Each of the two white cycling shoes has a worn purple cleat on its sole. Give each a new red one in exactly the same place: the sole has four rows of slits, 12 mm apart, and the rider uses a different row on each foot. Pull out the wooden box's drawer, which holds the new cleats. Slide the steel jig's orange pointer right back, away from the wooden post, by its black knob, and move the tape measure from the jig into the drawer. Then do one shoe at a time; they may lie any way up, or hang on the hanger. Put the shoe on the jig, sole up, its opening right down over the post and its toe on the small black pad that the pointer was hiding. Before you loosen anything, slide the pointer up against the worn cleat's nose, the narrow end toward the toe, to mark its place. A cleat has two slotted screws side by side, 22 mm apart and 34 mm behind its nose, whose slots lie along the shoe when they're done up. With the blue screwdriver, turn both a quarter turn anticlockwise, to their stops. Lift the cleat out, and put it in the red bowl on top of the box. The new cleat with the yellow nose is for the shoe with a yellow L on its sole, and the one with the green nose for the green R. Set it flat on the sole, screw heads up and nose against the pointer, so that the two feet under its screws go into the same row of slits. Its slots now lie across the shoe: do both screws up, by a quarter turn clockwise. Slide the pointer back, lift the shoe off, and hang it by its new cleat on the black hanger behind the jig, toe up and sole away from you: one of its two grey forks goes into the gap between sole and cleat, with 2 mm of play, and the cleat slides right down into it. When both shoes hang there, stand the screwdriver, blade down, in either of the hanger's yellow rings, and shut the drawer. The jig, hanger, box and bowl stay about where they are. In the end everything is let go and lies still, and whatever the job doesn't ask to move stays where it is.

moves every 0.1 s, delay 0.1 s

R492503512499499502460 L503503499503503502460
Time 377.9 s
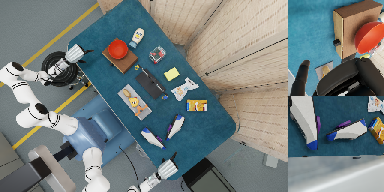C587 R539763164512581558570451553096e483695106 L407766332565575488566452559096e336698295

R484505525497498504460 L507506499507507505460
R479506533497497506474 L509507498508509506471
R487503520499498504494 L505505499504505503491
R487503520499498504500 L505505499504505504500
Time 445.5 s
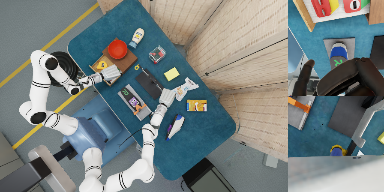C587 R536769260485599503540503592021e500679176 L451774294521587455585507552082e393674301

R500461501
R500463500
R485476498499505500490
R470488497498510500490
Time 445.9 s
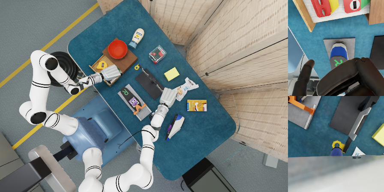C587 R536755260486599503542503591021e496668176 L451774294521587455585507552082e393674301

R465496497497509500490
R467498497496509499490
R467499497496510499490
R461502499496509499490
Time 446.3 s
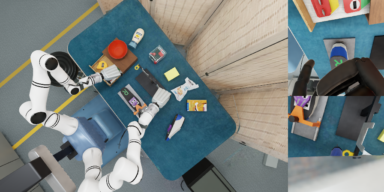C587 R523752260486599502555506583021e484657187 L451774294521587455585507552082e393674301

R461505499494508499490
R462506500492508499490
R463507502492507500490
R464507507491506501490
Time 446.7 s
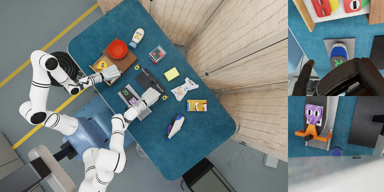C587 R508754259486599494565513575021e469654199 L451774294521587455585507552082e393674301

R465509508490506502490
R466508511492505503490
R469508510492505503490
R474508509492505503490
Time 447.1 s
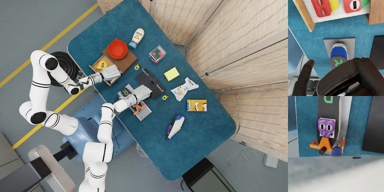C587 R495757262484597481570525567021e458658206 L451774294521587455585507552082e393674301

R478508508494504503490
R482507506495503502490
R486505504496502502490
R491503502
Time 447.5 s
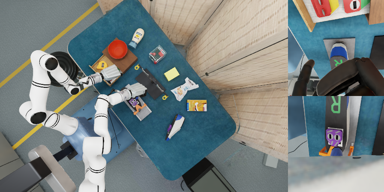C587 R487759264480594473571533561021e455665210 L451774294521587455585507552082e393674301

R495505501499501500490
R496507500
R495509501498500501490
R496508501
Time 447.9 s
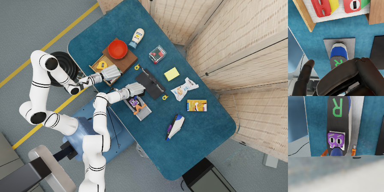C587 R485761265479593471572535560021e453668212 L451774294521587455585507552082e393674301

R496508501499501501490
R496509500
R497506500
R499503499
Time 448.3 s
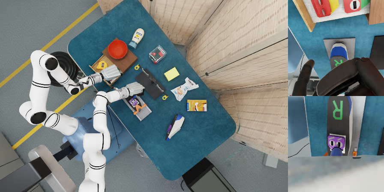C587 R484764266478593470572536559021e453670213 L451774294521587455585507552082e393674301

hold
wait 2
R499499495506503497490
R499497490512505493490
R499496484514501492490
